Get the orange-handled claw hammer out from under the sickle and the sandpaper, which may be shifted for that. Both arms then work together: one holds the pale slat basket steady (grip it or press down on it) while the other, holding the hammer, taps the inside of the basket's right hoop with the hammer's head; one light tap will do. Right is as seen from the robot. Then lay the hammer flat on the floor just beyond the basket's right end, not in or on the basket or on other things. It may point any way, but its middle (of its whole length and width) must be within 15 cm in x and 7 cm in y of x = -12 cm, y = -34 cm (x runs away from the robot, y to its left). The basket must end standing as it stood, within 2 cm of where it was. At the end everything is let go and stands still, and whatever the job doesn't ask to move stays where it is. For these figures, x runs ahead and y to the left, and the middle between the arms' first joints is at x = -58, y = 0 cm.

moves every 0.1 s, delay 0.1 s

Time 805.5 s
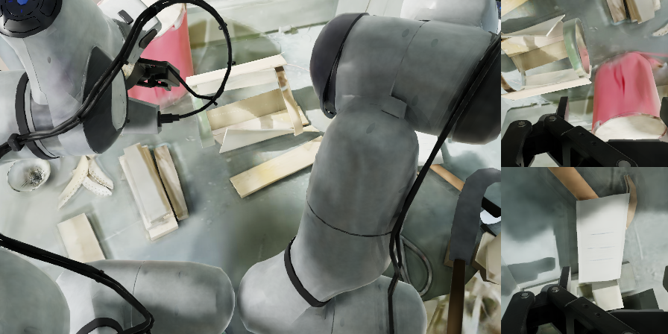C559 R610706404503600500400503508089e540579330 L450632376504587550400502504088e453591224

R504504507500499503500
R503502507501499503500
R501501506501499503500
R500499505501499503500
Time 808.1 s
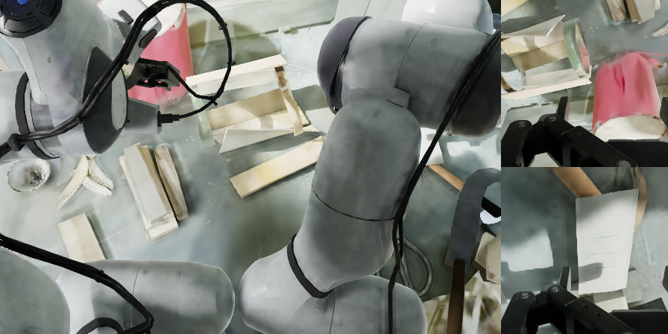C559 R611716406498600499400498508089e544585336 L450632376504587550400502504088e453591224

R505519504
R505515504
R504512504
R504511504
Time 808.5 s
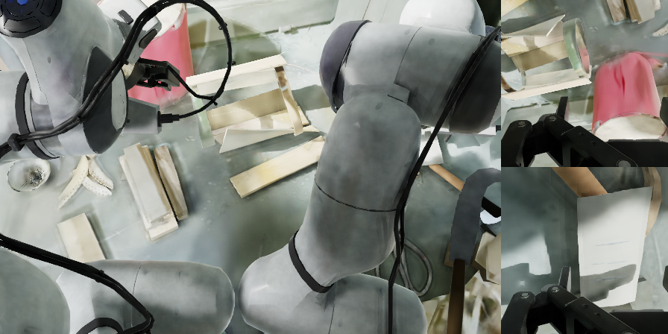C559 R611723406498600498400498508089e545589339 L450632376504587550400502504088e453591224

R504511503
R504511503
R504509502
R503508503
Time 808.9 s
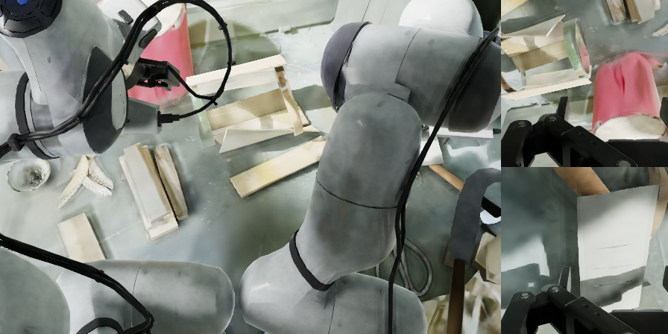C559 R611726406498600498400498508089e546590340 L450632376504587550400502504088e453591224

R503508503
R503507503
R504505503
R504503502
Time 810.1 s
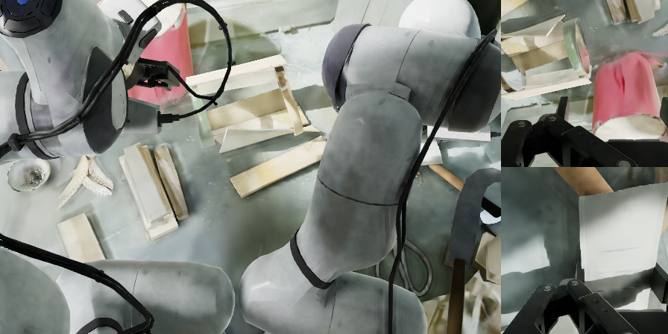C559 R612729406498600499400498509063e546592342 L450632376504587550400502504088e453591224

R503501501501500498460
R503501501
R503501501
R503501501
R503501501
R503501501
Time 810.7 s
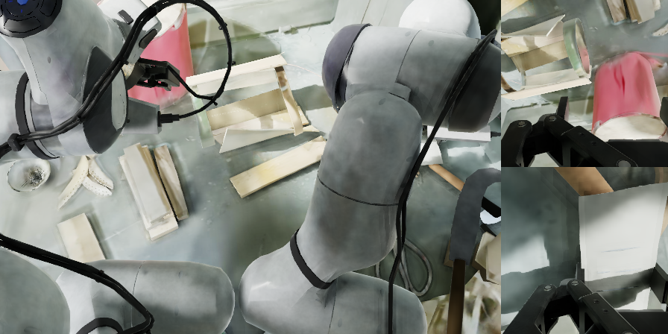C559 R612729407498600499400498509063e546592342 L450632376504587550400502504088e453591224

R502501501
hold
hold
hold
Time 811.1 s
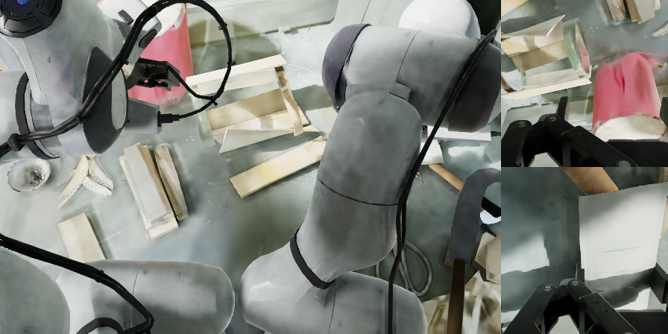C559 R612729407499600500400499509063e546592342 L450632376504587550400502504088e453591224

hold
R499501498
R499501498
R499501498
R499501498
R499501498
R499501498
R499501498
R498480497
R497460496
R488455485500494499490
R477454473499487500490
R475463470498488501490
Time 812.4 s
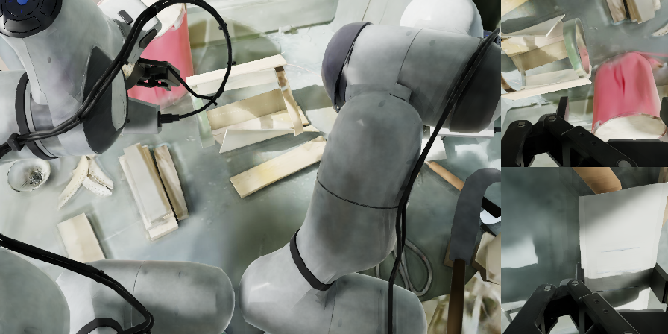C559 R613726408501600501400500508063e546590340 L450632376504587550400502504088e453591224

R468474462498485501490
R467482458498483500490
R469486460498483499490
R466487458499482499490
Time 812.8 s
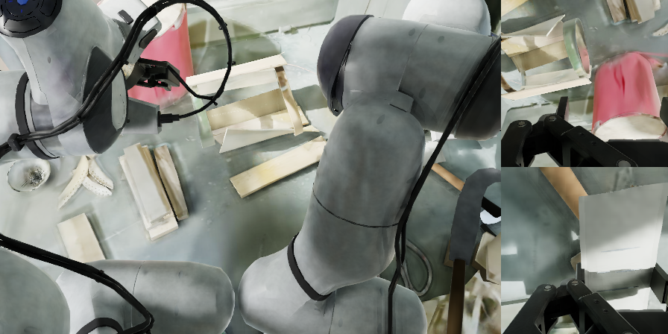C559 R606720400500600501400500493063e543582332 L450632376504587550400502504088e453591224

R463486458499480500490
R466486462499482500490
R463485462500481500490
R461485462500481500490
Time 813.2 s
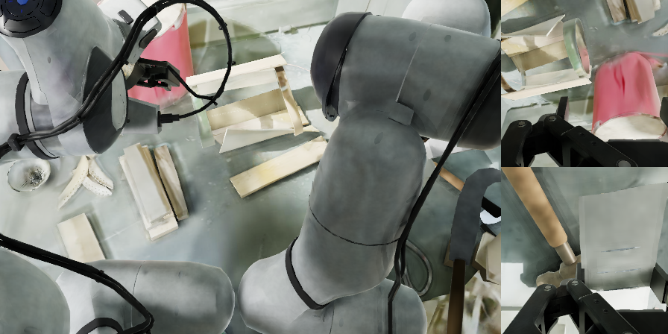C559 R597720391500600500403500476063e540577326 L450632376504587550400502504088e453591224

R461486465500482500490
R458486465500483501490
R456486466501485501490
R457486467501486501490
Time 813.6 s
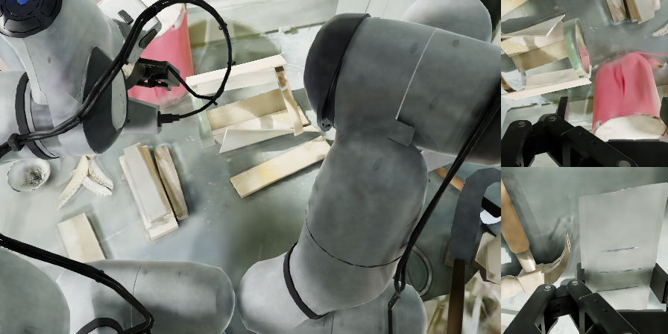C559 R589720383500600499407500462063e537572320 L450632376504587550400502504088e453591224

R455486468501487500490
R453487468501487501490
R451487470501488501490
R450487470501488501490
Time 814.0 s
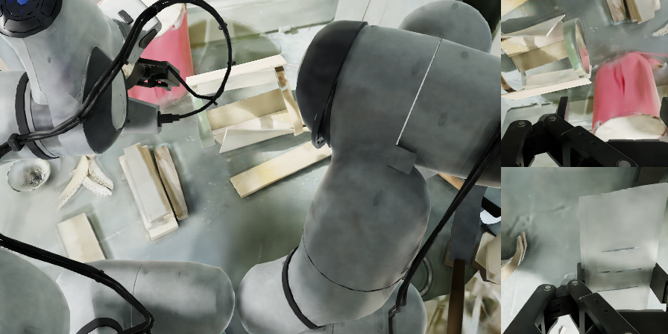C559 R576719375500600499414500449063e534568311 L450632376504587550400502504088e453591224

R450487471502489500490
R450487471502490500490
R450493471502490501490
R453498473501491501490
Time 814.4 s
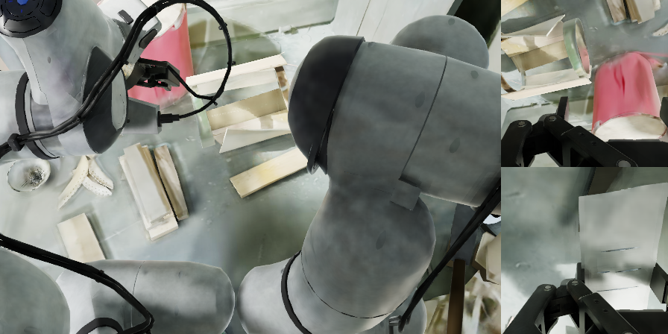C559 R563719368501600499421500439063e532565303 L450632376504587550400502504088e453591224

R463499478501493501490
R475506485501496500490
R486503492e497499495 Le500500500
R491507495
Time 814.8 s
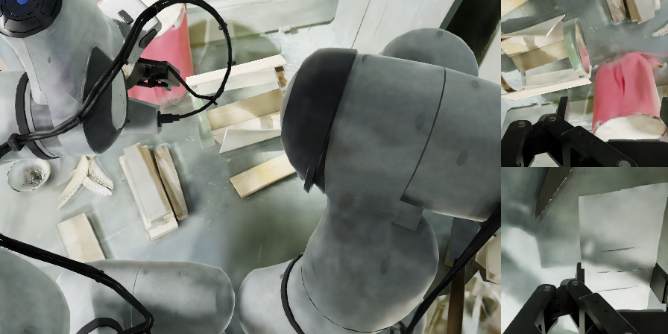C559 R553721362500600500426500433063e531564300 L450632376504587550400502504088e453591224

R494511497
R497514497
R499513496e499504517 Le500500500
R499513497
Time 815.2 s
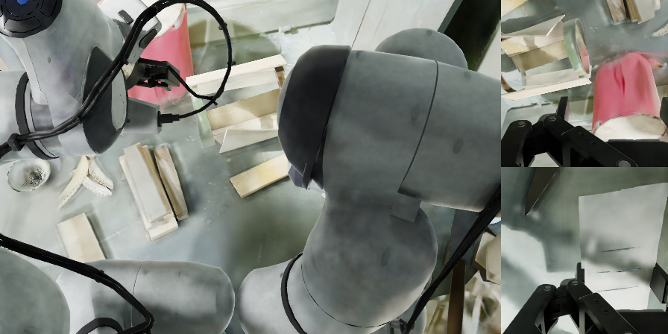C559 R551724362501600501426501433063e530565302 L450632376504587550400502504088e453591224

R499510497
R499509499
R500509499
R500510500
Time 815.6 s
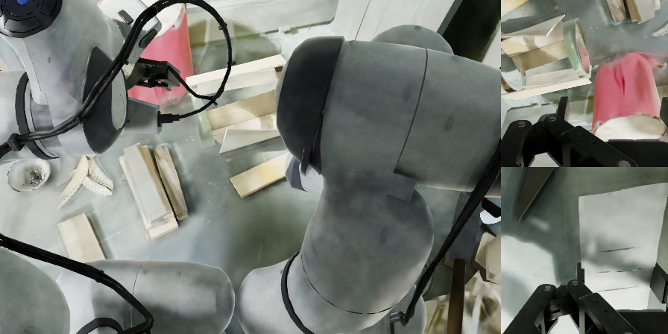C559 R551727361501600501426501433063e530566307 L450632376504587550400502504088e453591224

R500511500
R501509501
R502506501
R503503502
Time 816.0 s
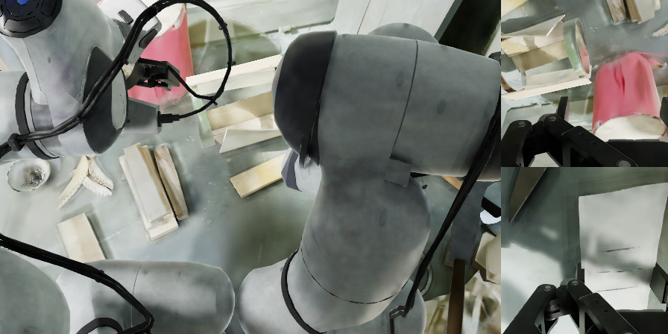C559 R550729361501600501426501433063e530567310 L450632376504587550400502504088e453591224

R503501503
R502500503
R502500502
R502500502
R502500502
R502500502
R502500502
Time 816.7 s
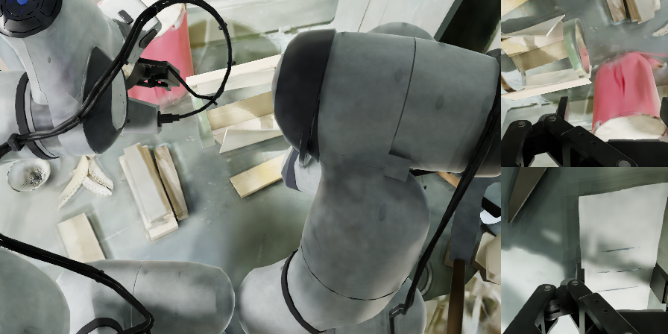C559 R551730361501600500426501433063e530567311 L450632376504587550400502504088e453591224

R502500502
hold
hold
hold
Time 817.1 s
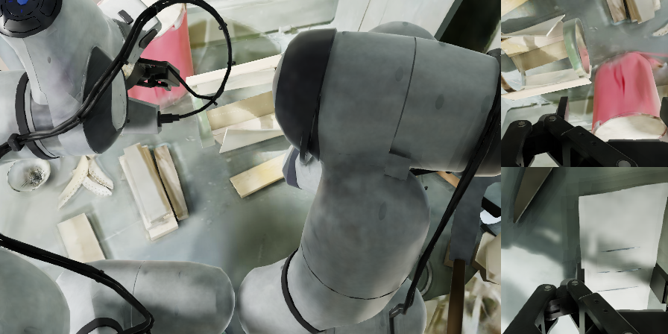C559 R551730362501600501426501433063e530568311 L450632376504587550400502504088e453591224

R498500498
R498500499
hold
hold
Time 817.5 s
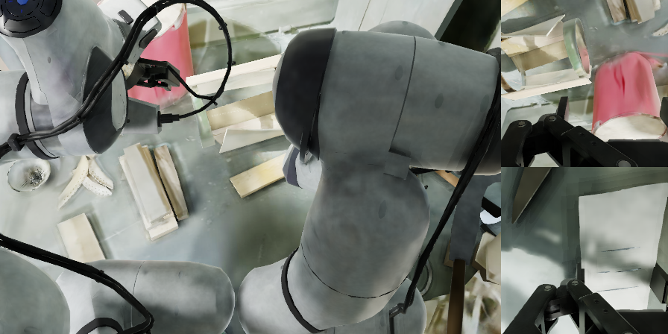C559 R551730361500600500426500433063e530568312 L450632376504587550400502504088e453591224

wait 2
R500499499500500500516
R500499499500500500516
R500499499500500500516
R500499499500500500510
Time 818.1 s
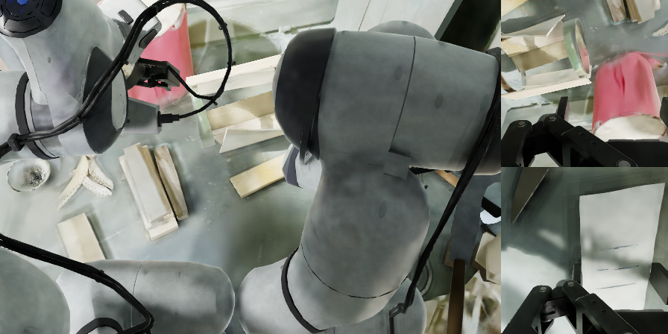C559 R551730361500600500426500433069e530568312 L450632376504587550400502504088e453591224

hold
hold
hold
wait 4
Re500499498 L500500500500500500472e494501500
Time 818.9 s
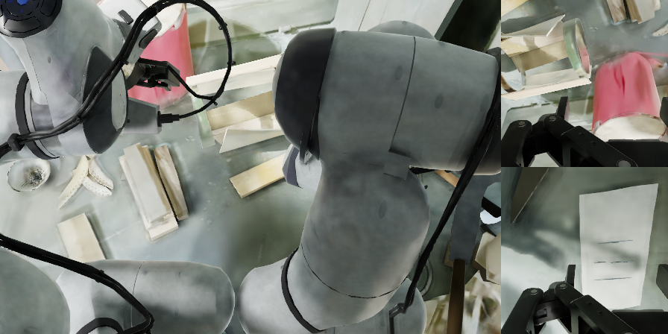C559 R551730361500600500426500433079e530568312 L450632376504587550400502504088e453591224

Re500499498 L500500500500500500472e487502499
R501484500 L502508506497498500472
R501469501 L504517513494496499489
R500455502 L506524519492495499500
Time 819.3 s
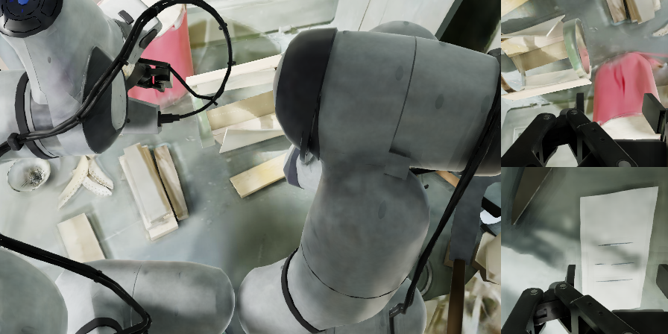C559 R551730361500600499426500433079e530568311 L450632376504587550400502504060e453591224

R506450511501502500482 L506530526489494500500
R514452517502502500482 L506533530488493500500
R517462518502502499483 L506527528489493501500
R526475521500503498500 L506524528489493501500
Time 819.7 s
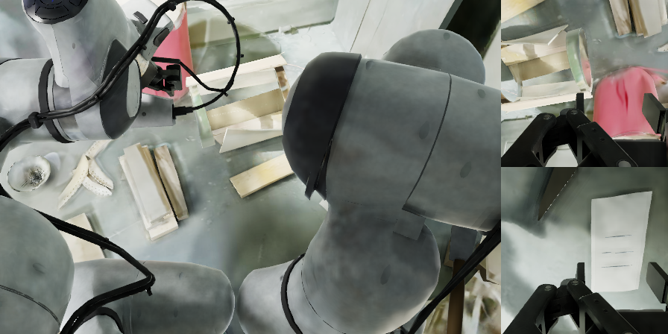C559 R555718363500600498426499432062e531564297 L452642381503591541400504499060e452582234

R533485523499503497500 L506522528490494500500
R540490526498503497500 L507522527490494500500
R533495521498502497500 L506515522493495500500
R536499523497501496500 L507516522492495499500
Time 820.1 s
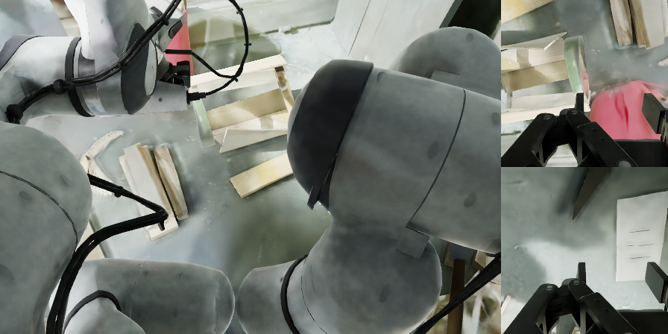C559 R563711369500600499424500435061e532564295 L454650387501595532400503493060e453573247

R538501525496500496500 L508517523492494499500
R542501528496500496500 L509520525491493499500
R535503524496500497500 L509515521493495499500
R536503525496501497500 L510517523493495498500
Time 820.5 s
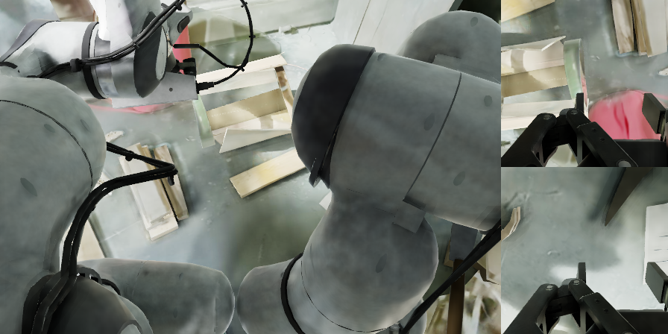C559 R573709375503600497423500436061e533565300 L455655391499597525401502489060e454568258

R536502527496501498500 L511518525492494498500
R540501531497501498500 L512520526491493497500
R531502526 L511516522493494498500
R532503527497501499500 L512517524492494498500
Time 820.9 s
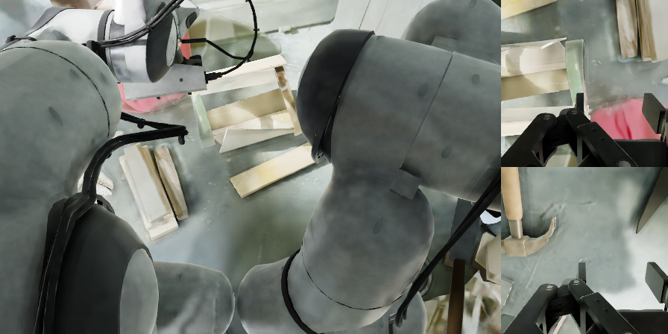C559 R583707380505600494422501437061e534567307 L456661396498598519401501484060e455564269

R533503528497502499500 L512517524491494498500
R535502531497502499500 L513518525491494497500
R530503528 L512514521492495497500
R527504526 L511513520492495498500
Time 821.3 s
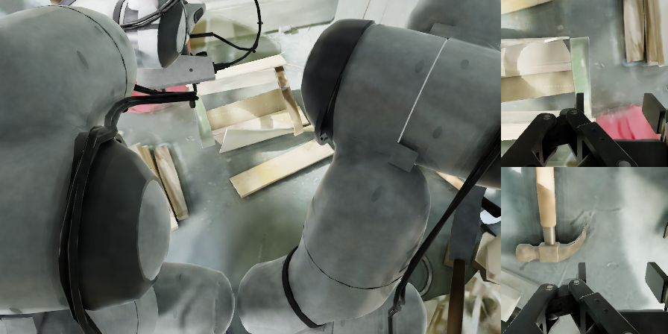C559 R593706386507599492421501439061e536569313 L458666402498599512402501480060e456563281

R523505524498501499500 L511510518493495498500
R520505522 L511508516493495498500
R517505520 L510506514494496498500
R514505518 L509505512495496498500
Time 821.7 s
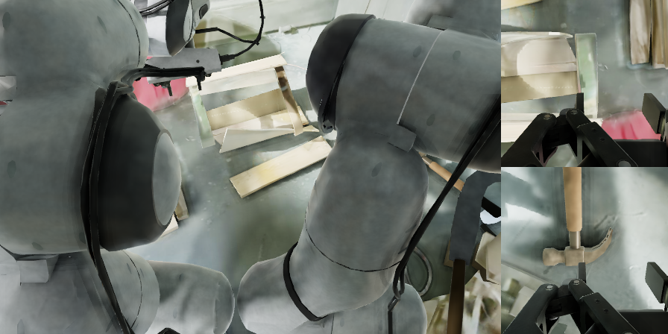C559 R600705390508599490420501440061e538572318 L460670407498600506403500477060e457562290

R511506516 L509504510496496498500
R509506515499501501500 L509504508496496498500
R508506515 L509503507496497498500
R507506515 L509503507496497498500
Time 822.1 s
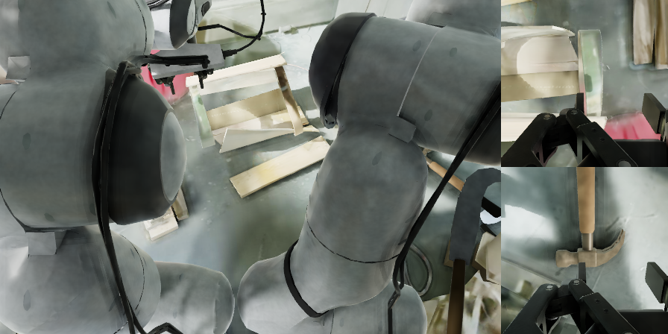C559 R604704392509599490420501440061e539573321 L460672409498600504403499475060e458563295

R508506515 L509503507496497498500
R505507513 L508502506497497498500
R503508511 L508501504498497498500
R500508510 L507499502498498499500
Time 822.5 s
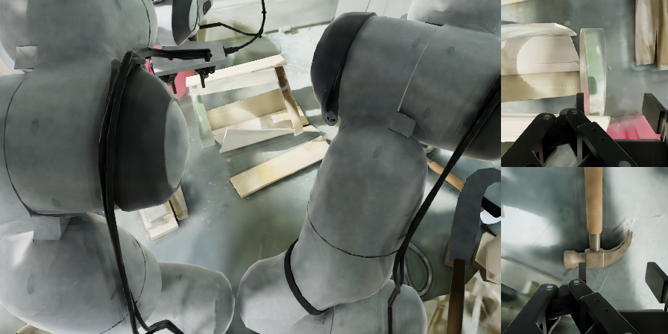C559 R606704394509599489420500441061e539574323 L461673411499600502403499475060e458563298

R499508509 L507498501498498499500
R498508509 L507498501498498499500
R498507509 L506498501498498499500
R499507508 L506499501498498499500
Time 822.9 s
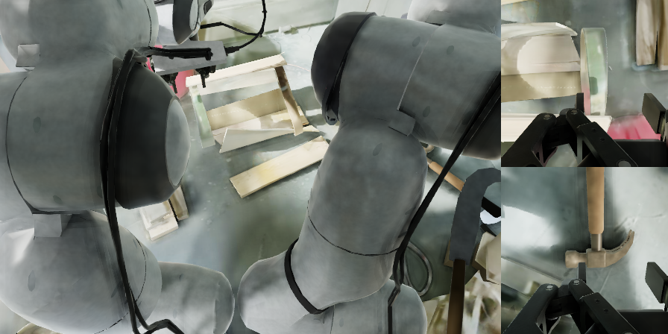C559 R607704394508599489420500441061e540575323 L461673411499600501403499474060e458563299

R499505506 L506499501498498499500
R498504505 L506499501499498499500
R497502504 L506499501499498499500
R497501504 L506499501499498499500
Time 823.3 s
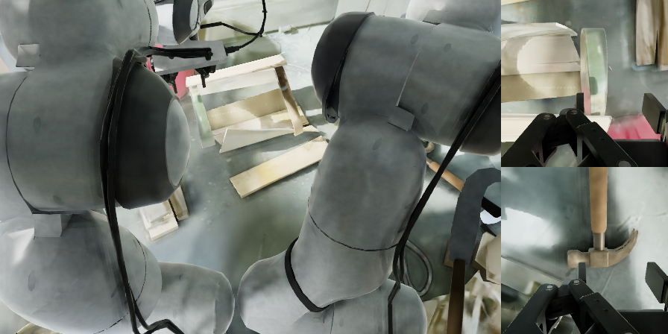C559 R607705395508599489420500441061e540576325 L461673411499600501403499474060e458563299

R497501504 L506499501
R497501504 L506499501
R497502504 L505499501
R497502504 L504499501
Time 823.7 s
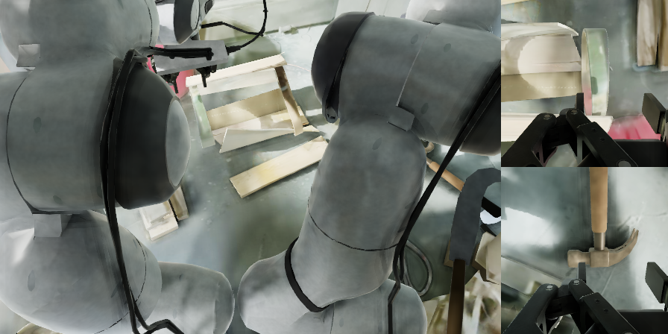C559 R607705395508599489420500441061e540576325 L462673411499600501404499474060e458563299

R497502503 L502500501
R497502503
R498501502
R498501502
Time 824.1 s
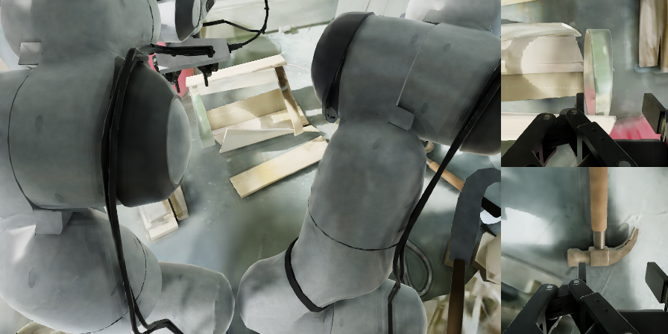C559 R607705396508599489420500440061e540576325 L463673411499600500404500473060e458563299

R498501502
R498501502
R498501502
R498501502
R499501502
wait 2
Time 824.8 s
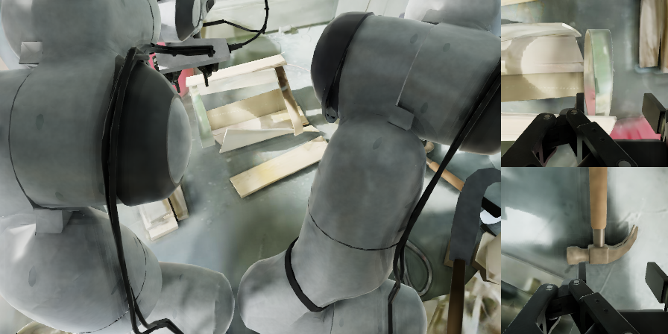C559 R606706396508599489420500440061e540576325 L463673411499600500404500473060e459563300

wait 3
R509510492500499499495 L501508499
R517520484500498499495 L502516499
R518521484500498499495 L502518499
R522527481 L503523500
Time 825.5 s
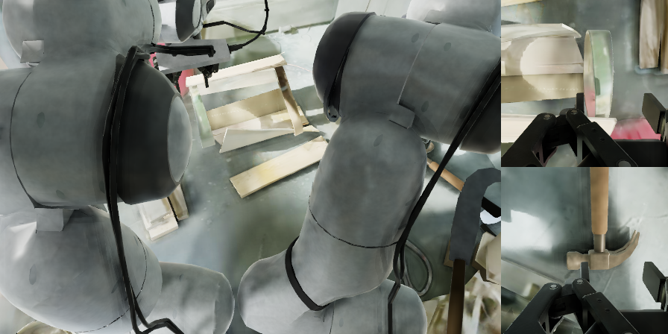C559 R608708394507599488420499440056e541577326 L463674411499600500404499473060e459564300

R521529480501498499500 L503525500
R517525483 L503521500
R513526486 L503521499
R509524490 L503519499
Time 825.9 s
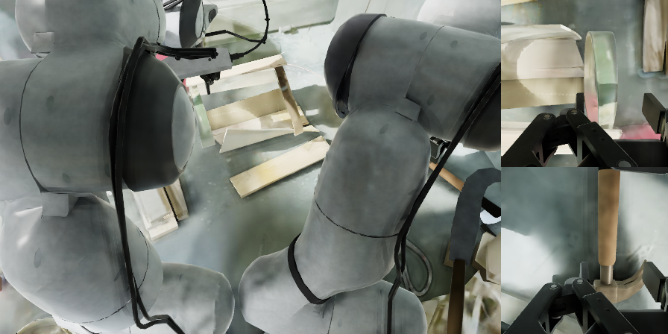C559 R615716388507599487421498439056e544580329 L463680411499600499404499473060e459564303

R506522493503499499500 L502517499
R503520495503499499500 L502516499
R501517496 L502514499
R500514497 L502512500
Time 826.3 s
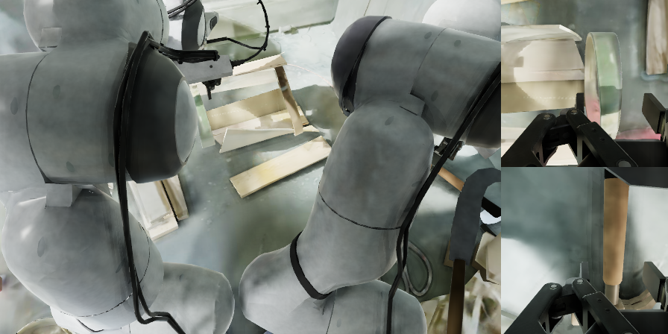C559 R617722386507599487421498438056e547583332 L463684411499600499404499473060e459565305

R499512497 L502511500
R499511498 L502510499
R500508498 L502509499
R500508498 L502509499
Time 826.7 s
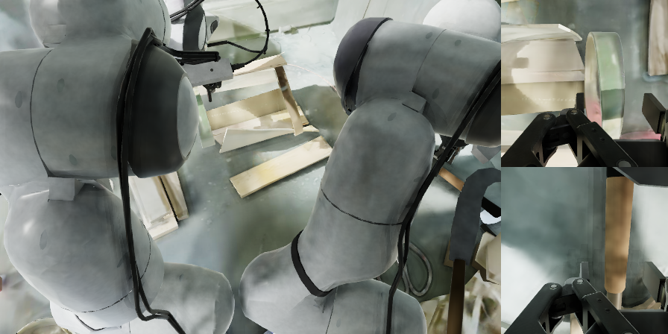C559 R617726386507599487421498438056e548584333 L463687411499600499404499473060e459565307

R500508498 L502510499
R500507498 L502509499
R500505499 L502507499
R500503499 L502505499
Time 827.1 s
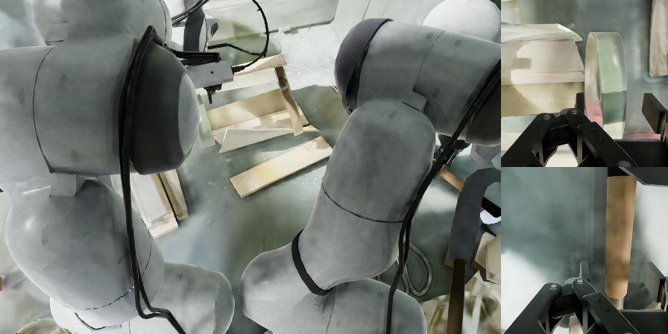C559 R617728385507599488421498438056e548585334 L463688411499600499404499473060e459565308

R500501499502499498460 L502504499501500500460
R500500500502499498460 L502503499501500500460
R500500500502499498460 L502503499502500500460
R500500499502499498462 L502503499502500500460
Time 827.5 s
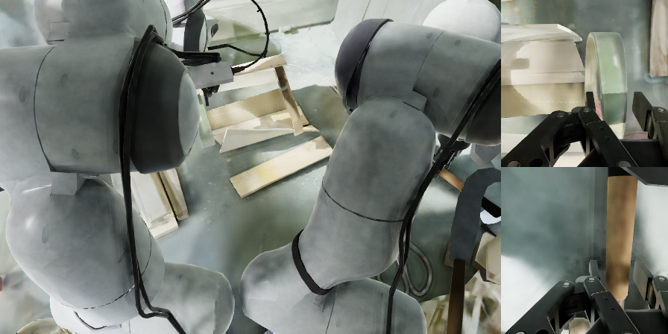C559 R618728385507599488421498438032e548586335 L463689411499600499404499473033e459565308

R500500499502499498476 L502503499501500500474
R500500499502499498479 L501503498501500500475
R500500499502499498478 L501503498501500500475
R500500499502499498478 L501503498
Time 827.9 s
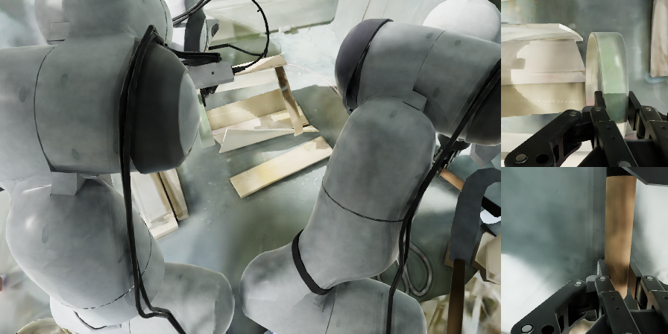C559 R618728385507599488422498438022e548586335 L464689411499600499404499473025e459565308

L501503498
L501503498
L501503498
L501503498
L501503498
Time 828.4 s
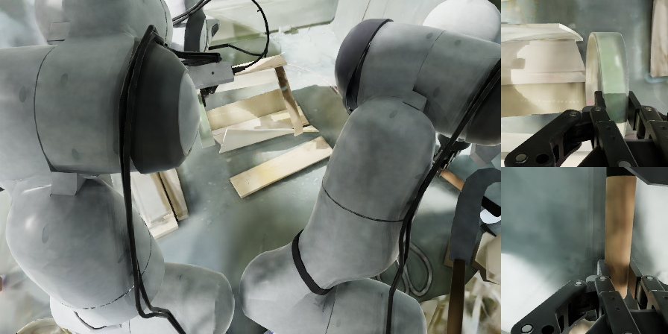C559 R618728385507599488422498438022e548586334 L464689411500600499404499473025e459565308

L501503498
L501503498
L501503498
L501503498
L501503498
L501503498
L501503498
R497490500 L501503498
R495481501 L501503498
R482477507503496500490 L501503498
R470472514504492501490 L501503498
R464471516505490501490 L501503498
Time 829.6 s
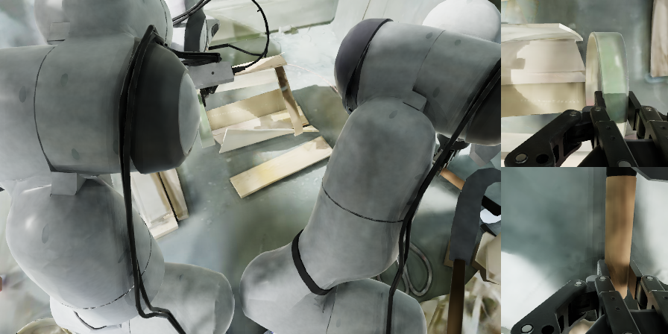C559 R617728387507599489423499436022e548585334 L464689411500600499404499473025e459565308

R457469517506488502490 L501503498
R455469516506487502490 L501503498
R456470514506488502490 L501503498
R455470515506488502490 L501503498
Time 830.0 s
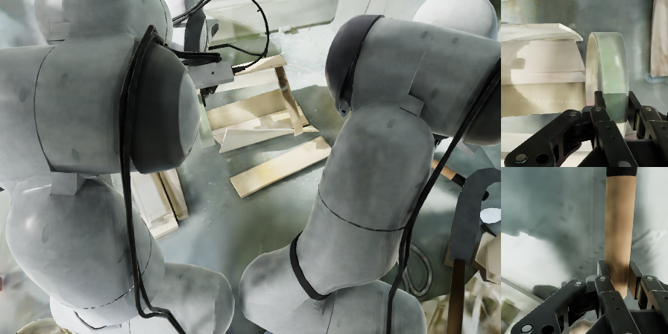C559 R606724393506600494430500428022e545582331 L464689411500600499404499473025e459565308

R454470516506487502490 L501503498
R456471515506488503490 L501503498
R455472516507488503490 L501503498
R455472516507488503490 L501503498
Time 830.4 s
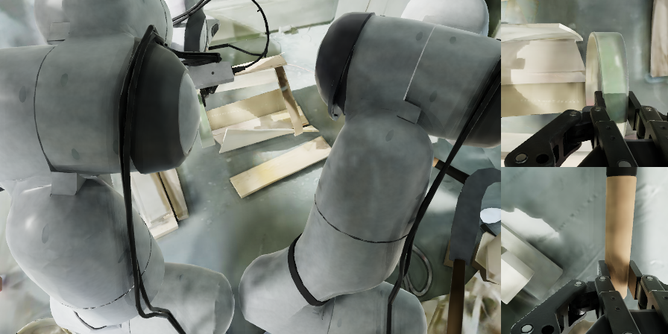C559 R594720400504600499440501420022e541578328 L464689411500600499404499473025e459565308

R457473515507488503490 L501503498
R455474516506488503490 L501503498
R454475517506488502490 L501503498
R456477516506489502490 L501503498
